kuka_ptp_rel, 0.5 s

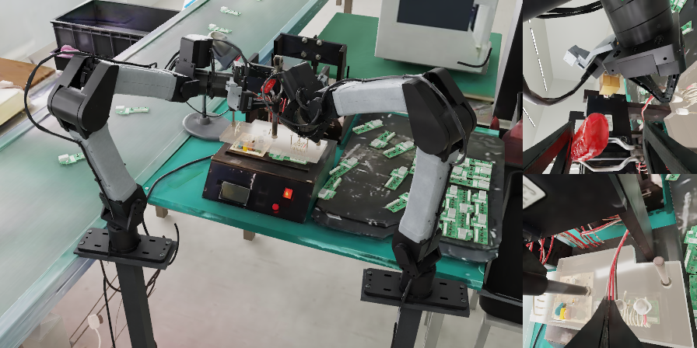R joints 53 88 63 -20 27 60, 311 -21 179, 74 24 -62, -11 -88 -46, 0. L joints -22 75 48 12 49 88, 297 50 269, 29 -94 -17, -27 9 -96, 59. Camera -876 -176 883, 80 17 -58, 21 -98 0

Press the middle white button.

R: PTP_REL {A1 -0.19, A2 2.18, A3 0.14, A4 -1.09, A5 -0.28, A6 -0.43}
L: PTP_REL {A1 0.17, A2 0.06, A3 0.06, A4 -0.08, A5 0.15, A6 0.10}
L: GRIP(58.1)
